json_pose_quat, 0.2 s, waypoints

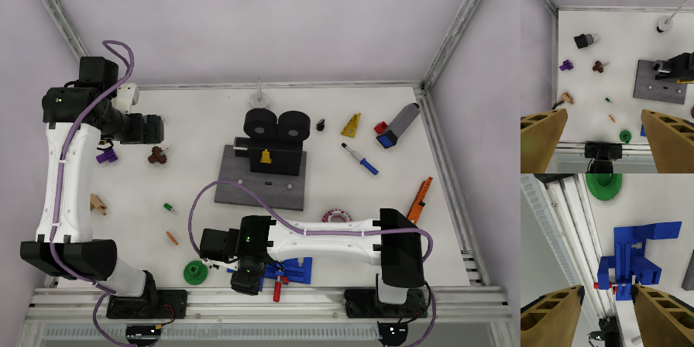R 54 36 124, 2 7 -100, 98 -22 1, 57. L 316 297 315, 41 0 -91, 1 -100 0, 93. Camera -159 -4 966, 49 2 -87, 0 -100 -2
{"right": {"position": [0.054, 0.036, 0.124], "rotation": [0.019, -0.781, -0.624, -0.031], "gripper": 0.057}, "left": {"position": [0.316, 0.297, 0.315], "rotation": [0.000, -0.977, -0.003, -0.212], "gripper": 0.093}}

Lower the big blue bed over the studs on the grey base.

{"right": {"position": [0.050, 0.031, 0.108], "rotation": [0.009, -0.768, -0.640, -0.012]}}
